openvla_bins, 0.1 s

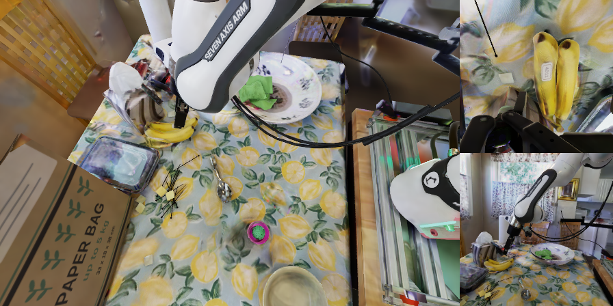R -151 -116 639, -31 43 85, 1 89 -45, 88. Camera 638, 1 -45 -89

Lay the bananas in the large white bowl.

124 132 137 128 127 126 255
